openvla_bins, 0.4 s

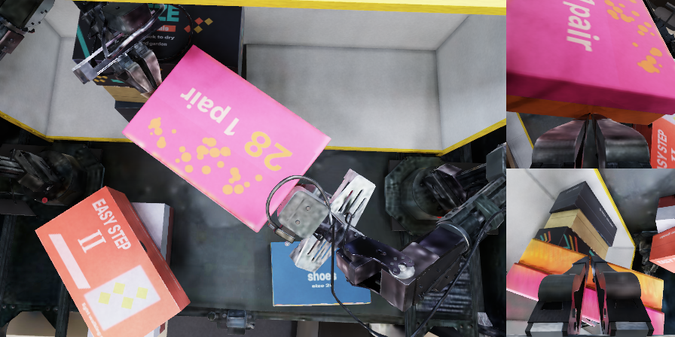R 69 35 592, -45 -44 78, -55 82 15, 0. L -153 -117 609, 54 73 43, -57 69 -44, 0. Camera 989, 0 -20 -98

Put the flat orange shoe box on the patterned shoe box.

107 98 133 127 127 116 0 103 104 131 133 122 120 0
